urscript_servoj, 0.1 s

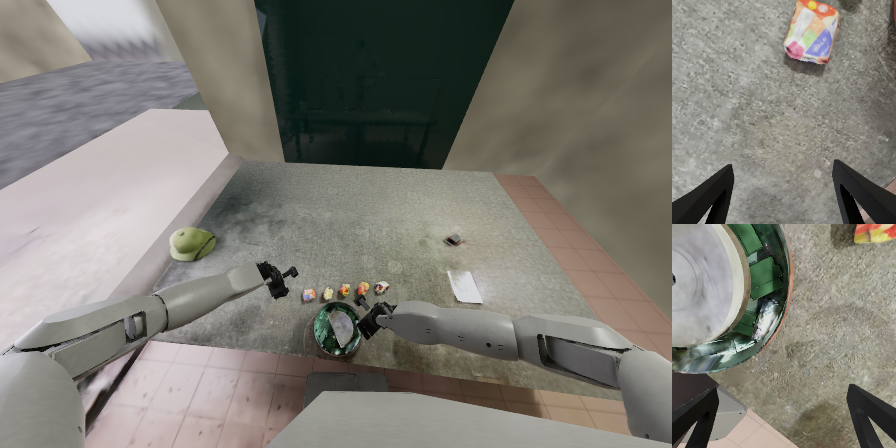R joints -38 -41 95 98 -85 -41 -38, 344 -78 162, 10 11 -99, 64 -77 -2, 89. L joints 44 54 -90 -79 35 37 24, 483 323 161, 6 -12 -99, -86 -52 1, 66. Torso joints -46. Base. Camera 158 60 1047, 63 1 -77, 1 -100 0
servoj([-0.6559, -0.7155, 1.6525, 1.7065, -1.4850, -0.7218, -0.6654]) # right
rq_move(4) # right
servoj([0.7721, 0.9345, -1.5722, -1.3711, 0.6056, 0.6399, 0.4221]) # left
rq_move(67) # left
set_torso([-0.046])
set_base([0.000, 0.000, 0.0000])

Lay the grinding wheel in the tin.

servoj([-0.6526, -0.7799, 1.6538, 1.7442, -1.4437, -0.7137, -0.6276]) # right
rq_move(0) # right
rq_move(65) # left
set_base([0.000, 0.000, 0.0001])
